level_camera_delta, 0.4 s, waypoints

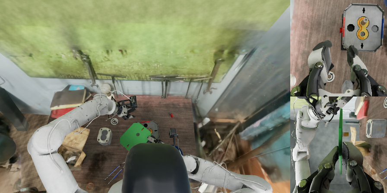R 44 958 260, -80 3 60, 3 100 -2, 6. L -55 988 422, 66 74 11, 16 0 -99, 27. Camera 1211, 2 87 49, 100 -2 0

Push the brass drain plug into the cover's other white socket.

R525558518497551498494 L500500500500500500501
